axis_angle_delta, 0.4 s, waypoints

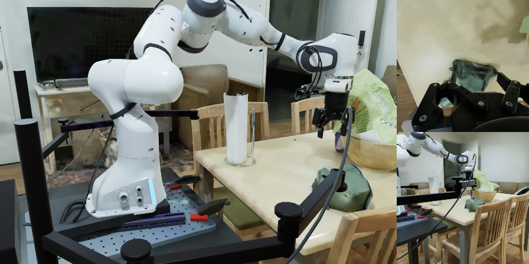R 672 -48 171, -1 -1 -100, 98 -18 -1, 88. Camera -256 -889 571, 42 85 -31, 90 -44 0

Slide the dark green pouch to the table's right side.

done
